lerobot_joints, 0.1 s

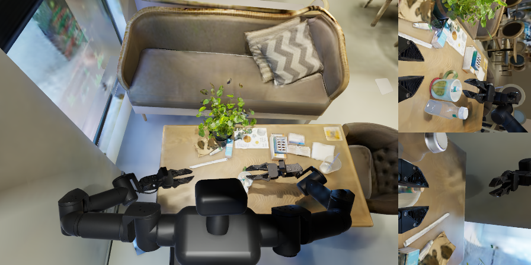R joints -30 -64 73 -76 -49 -42 58, 339 -189 144, 0 95 -30, 100 1 4, 31. L joints -46 85 -94 -123 43 -17 -14, 298 116 201, 32 -87 -37, -94 -34 0, 24. Camera -82 37 1398, 47 3 -88, 3 -100 -2
{"right_j1.pos": -29.7, "right_j2.pos": -64.4, "right_j3.pos": 73.0, "right_j4.pos": -75.5, "right_j5.pos": -48.8, "right_j6.pos": -42.3, "right_j7.pos": 58.2, "right_grip.pos": 28, "left_j1.pos": -45.9, "left_j2.pos": 85.0, "left_j3.pos": -94.4, "left_j4.pos": -123.3, "left_j5.pos": 42.7, "left_j6.pos": -17.0, "left_j7.pos": -14.1, "left_grip.pos": 22}

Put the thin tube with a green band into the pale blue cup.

{"right_j1.pos": -41.6, "right_j2.pos": -63.2, "right_j3.pos": 72.6, "right_j4.pos": -85.7, "right_j5.pos": -34.5, "right_j6.pos": -22.7, "right_j7.pos": 53.0, "right_grip.pos": 29, "left_j1.pos": -45.9, "left_j2.pos": 85.0, "left_j3.pos": -94.4, "left_j4.pos": -123.3, "left_j5.pos": 42.7, "left_j6.pos": -17.0, "left_j7.pos": -14.1, "left_grip.pos": 24}
